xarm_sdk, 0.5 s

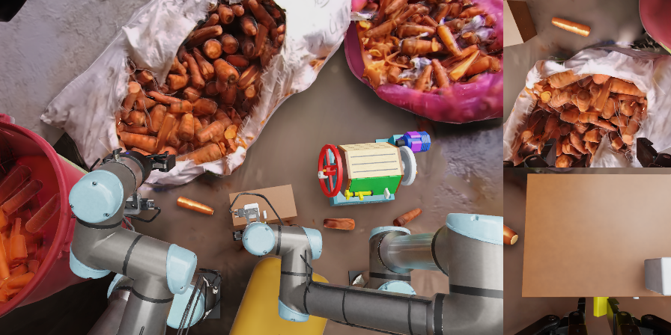R 209 92 89, 12 1 -99, 14 -99 0, 27. L 376 351 425, 49 -1 -87, 3 100 0, 88. Camera 136 112 1256, 24 -1 -97, -2 -100 1
right.set_servo_cartesian([208.5, 91.8, 89.3, 179.8, -7.0, 7.9])
right.set_gripper_position(260)
left.set_servo_cartesian([375.6, 351.0, 425.4, 179.8, 29.2, 178.1])
left.set_gripper_position(850)

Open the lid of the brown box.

right.set_servo_cartesian([203.9, 91.5, 134.7, 179.7, -7.8, 8.0])
right.set_gripper_position(255)
